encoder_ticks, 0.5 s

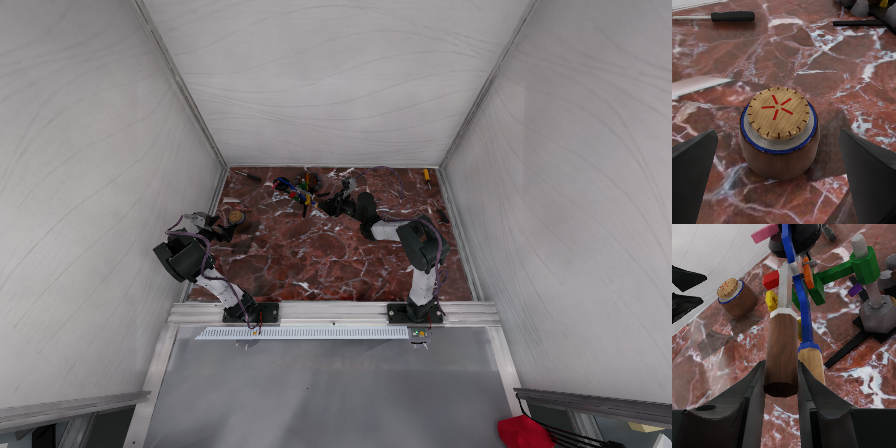R joints 32 108 54 53 -25 27, 389 46 173, 53 85 -2, 75 -48 -46, 20. L joints 47 104 29 66 70 8, 343 450 103, 92 -38 -5, -38 -92 0, 84. Camera -178 4 964, 51 -1 -86, 0 -100 1
2412,3282,2666,2646,1758,2354,20,2582,3236,2383,2804,2845,2133,84

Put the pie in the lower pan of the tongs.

2412,3282,2666,2646,1762,2354,35,2582,3236,2383,2804,2845,2133,84
